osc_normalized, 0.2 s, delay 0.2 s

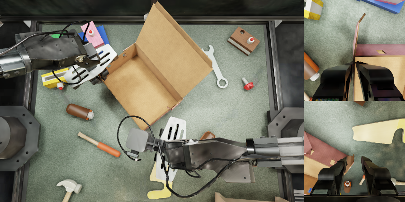R -19 -24 94, 7 24 -97, -97 23 -1, 30. L 183 166 72, 2 0 -100, 63 -77 1, 3. Camera -1 2 712, 18 1 -98, 1 -100 0

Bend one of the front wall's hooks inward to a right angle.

[0.001, 0.004, -0.019, 0.000, 0.000, 0.000, -0.04, 0.000, 0.000, 0.000, 0.000, 0.000, 0.000, 1.00]
